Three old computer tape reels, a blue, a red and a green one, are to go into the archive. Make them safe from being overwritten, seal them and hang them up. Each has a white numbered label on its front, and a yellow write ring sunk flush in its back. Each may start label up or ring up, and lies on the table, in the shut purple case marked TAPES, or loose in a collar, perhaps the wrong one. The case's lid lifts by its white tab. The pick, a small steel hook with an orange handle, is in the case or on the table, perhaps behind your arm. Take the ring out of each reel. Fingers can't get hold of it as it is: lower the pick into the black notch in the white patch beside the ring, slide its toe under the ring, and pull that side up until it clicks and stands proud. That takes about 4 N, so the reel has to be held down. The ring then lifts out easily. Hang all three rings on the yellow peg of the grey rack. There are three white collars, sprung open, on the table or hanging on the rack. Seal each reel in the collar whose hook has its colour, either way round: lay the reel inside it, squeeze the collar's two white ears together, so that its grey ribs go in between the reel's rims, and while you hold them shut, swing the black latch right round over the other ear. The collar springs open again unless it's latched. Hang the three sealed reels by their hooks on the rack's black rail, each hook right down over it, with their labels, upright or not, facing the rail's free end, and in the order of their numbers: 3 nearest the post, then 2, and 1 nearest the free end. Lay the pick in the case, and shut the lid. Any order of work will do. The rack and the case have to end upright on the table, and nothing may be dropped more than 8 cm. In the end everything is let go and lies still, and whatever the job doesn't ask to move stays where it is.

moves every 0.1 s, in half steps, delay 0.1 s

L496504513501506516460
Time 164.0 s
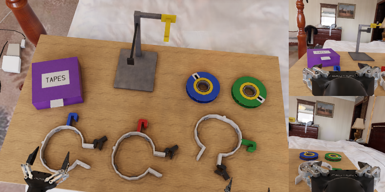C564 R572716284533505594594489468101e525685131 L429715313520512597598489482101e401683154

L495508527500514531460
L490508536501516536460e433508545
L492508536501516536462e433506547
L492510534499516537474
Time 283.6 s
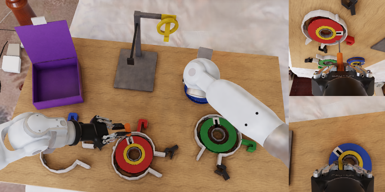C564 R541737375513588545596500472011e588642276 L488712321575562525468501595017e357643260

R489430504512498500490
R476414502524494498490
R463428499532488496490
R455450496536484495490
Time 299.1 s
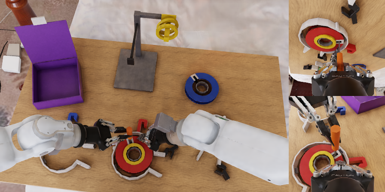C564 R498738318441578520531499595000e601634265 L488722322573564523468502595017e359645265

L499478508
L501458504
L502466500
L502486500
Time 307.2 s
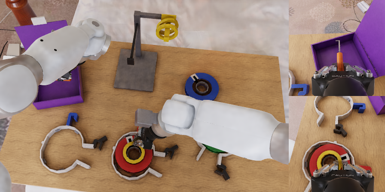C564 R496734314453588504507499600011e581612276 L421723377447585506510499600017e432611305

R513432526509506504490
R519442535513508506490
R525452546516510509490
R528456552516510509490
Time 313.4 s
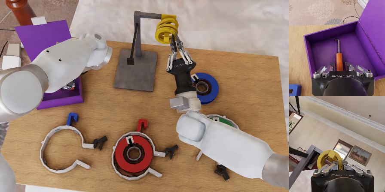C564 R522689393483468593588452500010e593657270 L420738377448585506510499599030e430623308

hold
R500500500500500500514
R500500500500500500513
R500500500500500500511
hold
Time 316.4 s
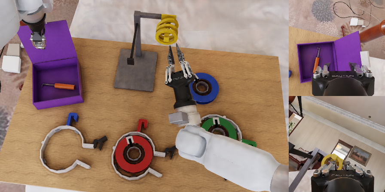C564 R521690381483468593588452500022e598657265 L414690393479595525489473596053e406597293

L492452534508496488500
L485442541510494488500
L489460528506496491500
L492468524505498493500
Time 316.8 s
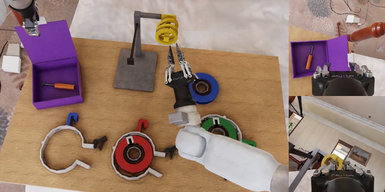C564 R521690381483468593588452500022e598657265 L413682398485595529485469594053e404597292

L494474521505498493500
L494474521505496495500
L495480517503498495500
L497484515
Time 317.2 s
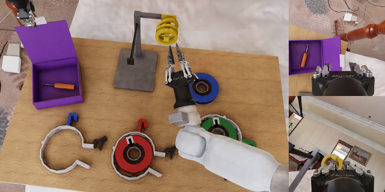C564 R521690381483468593588452500022e598657265 L411675403489594532482466592053e405597292

L498488513502498498500
L500488512
L500490510502498498500
L498490511503500495500
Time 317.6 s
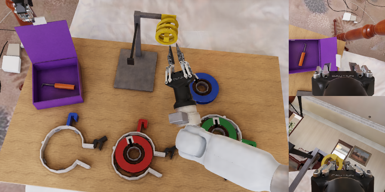C564 R521690381483468593588452500022e598657265 L410673405490594533481466592053e406598293

L498490509
L497494507e506496501
hold
hold
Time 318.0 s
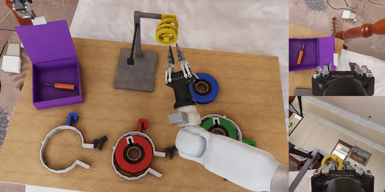C564 R521690381483468593588452500022e598657265 L410671406492594534480465592053e406598294

hold
hold
hold
L502526500
L504554499
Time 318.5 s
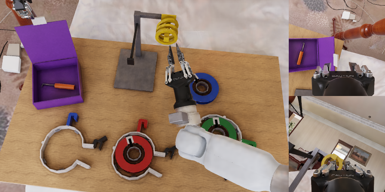C564 R521690381483468593588452500022e598657265 L410671406492594534480465592053e407598294

L507570493
L507568493498498500500
L505558495
L505554493
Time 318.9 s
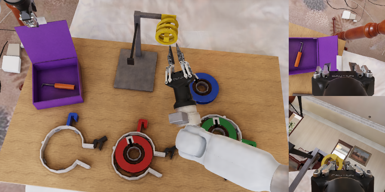C564 R521690381483468593588452500022e598657265 L410683407491593535479464591053e404600294

L507530472502500500500
L511506449506500501500
L518496432509502502495
L520504423509504502495
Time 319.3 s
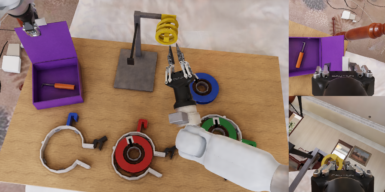C564 R521690381483468593588452500022e598657265 L411686401490591539478459589053e397598289

L517510436506504501500
L516518434506502501500
L515522428509500502500
L518522430509502502500e469480455
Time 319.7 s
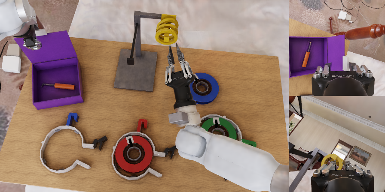C564 R521690381483468593588452500022e598657265 L414687390489588547479452585050e387594279

L518530430509504502500e476480460
L513534426509502504500
L514538430507500503500
L514542434508502501493
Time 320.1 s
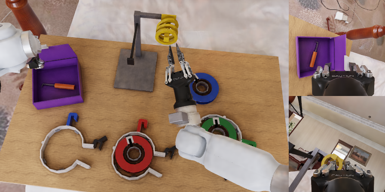C564 R521690381483468593588452500022e598657265 L416690379487583554481445581050e380592271

L515546436511502502493e484500479
L515546440509502502495e499488486
L512552443509502504500
L508558446511500502500
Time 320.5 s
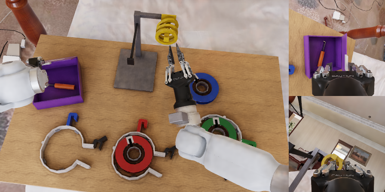C564 R521690381483468593588452500022e598657265 L419698368486577562482436575043e376594267

L508562446507500503500e504506511
L507564452507502503495e508512523
L508570456509502504495
L506570456507500503500
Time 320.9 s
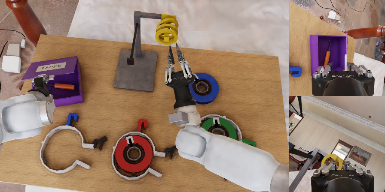C564 R521690381483468593588452500022e598657265 L420708360485570570483429568041e376597270

L508566464506500501495e520522541
L506556477508500501500e535510546
L500554478505502505500
L500548480503502504500
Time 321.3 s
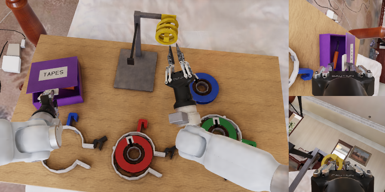C564 R521690381483468593588452500022e598657265 L421718356484565574483424563036e378602277

L501532486e536496532
L502524489502500500500e547484532
L499518494
L496526491501500504500
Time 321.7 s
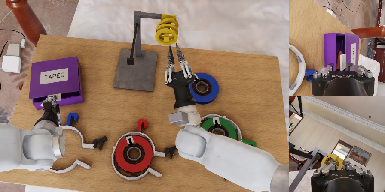C564 R521690381483468593588452500022e598657265 L422725354484562577485422560035e385603284

L497522494e542496529
L501520496502500500500e548490530
L497516496
L495522493500500502500
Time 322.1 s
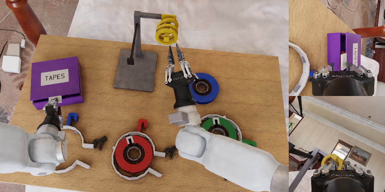C564 R521690381483468593588452500022e598657265 L422728353484561578485421559035e391603288

L497514494e526502518
L499508496e525494512
hold
L496502499
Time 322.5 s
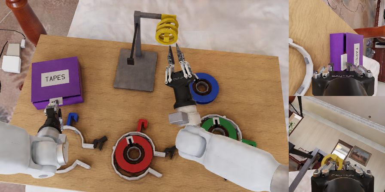C564 R521690381483468593588452500022e598657265 L422730353484560578485420559035e394603290

L496502499
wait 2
L500506500
L500512500502500502500
L500514498
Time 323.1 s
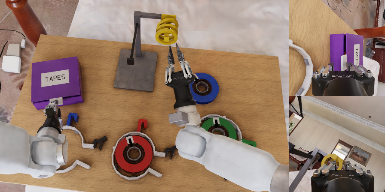C564 R521690381483468593588452500022e598657265 L421731353483560578486420558035e395604291

L501516496e519508515
L502514500e521508514
L500514498
L497514496500498502500
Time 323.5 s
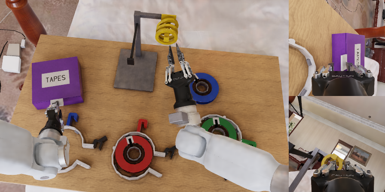C564 R521690381483468593588452500022e598657265 L422733353483559579486419558035e397605293

L499518496
L500500500500500500500
L500500500500500500500
hold
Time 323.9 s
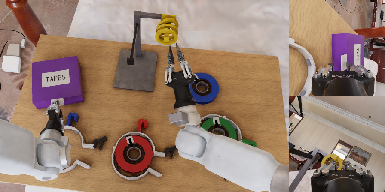C564 R521690381483468593588452500022e598657265 L421733353482558580486418556036e398607294

L502504498
hold
hold
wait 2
R506512497489496494540 L505490471
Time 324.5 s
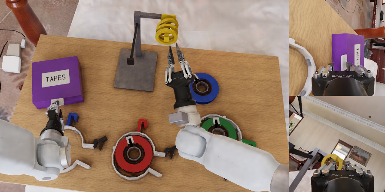C564 R521690381483468593588452500022e598657265 L421733353482557580486418556035e398606294

R513526494475494488540 L510478443496502499500
R517518493480496489531 L512480441493502497500
R512518490477494488512 L524476451489498486500
R516532489469492485500 L536472453483498473500
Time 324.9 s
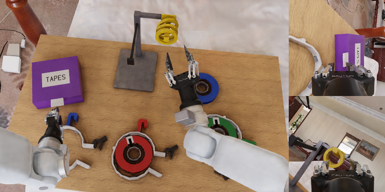C564 R524695379478483596584446510062e603651261 L424730344484561578484420559035e395603290

R524528489467492484500 L544466461480498467500
R522530488467490484500 L541466468480496467500e456448429
R522528488468492483500e526464467 L542464474482496467525
R524530489468492481500e519470472 L540468472482496469525
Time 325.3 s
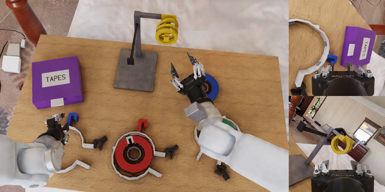C564 R529702375471511595575442530063e609642255 L433724336498574567467436569039e386593277

R521528490467492484500 L538468473480496469517
R525524493468492483500 L540468474480498467500
R525526493468492483500 L539466479482498467500
R531530494468494481500 L535470479482498469500
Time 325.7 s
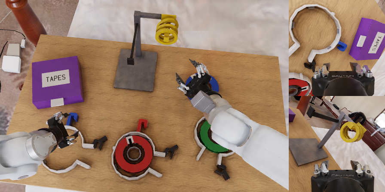C564 R534709370468539586565443550063e612635252 L442719330515582555453457577059e377589264

R528528495468494481500 L535470479482498469500e447524445
R526528495468492481500 L535470479480500467500e448534449
R528530497468492481500 L535470479480500467500
R530530497468494481500 L534470484482500469500
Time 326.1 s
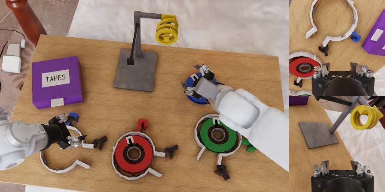C564 R540715366469563571554450568063e609627254 L451713324535584542446482582059e368593253

R530530497468494481500 L535472481482500467500
R530530499468492481500 L533474482480502467500e460552473
R532530498468492481500 L531474482480502469500e461558477
R533530500468494481500 L532472484482502467500
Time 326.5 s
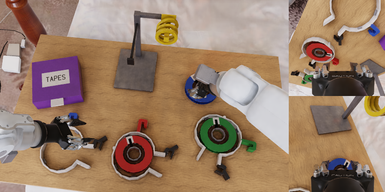C564 R544720363474580553545462581063e603621261 L458709319553579530446504584059e362599248

R533530500468494481500 L533470482482504467500
R533530500468494481500 L531474482482502467500
R523516506484498489500e445480534 L517488493490500481500e483544495
R520514507486498488500e447484532 L515490491491502483500e483546497
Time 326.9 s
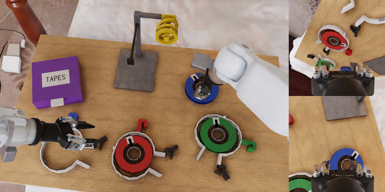C564 R550725361482594529536479591063e589617273 L466703314572567518452529583059e357609246

R526518495481494485500 L524482485488504480500
R517516503482494489500 L521486490486502480500
R515514503491500494500 L511492496494500489500
R513510506493500493500 L508494497496500491500e489534494
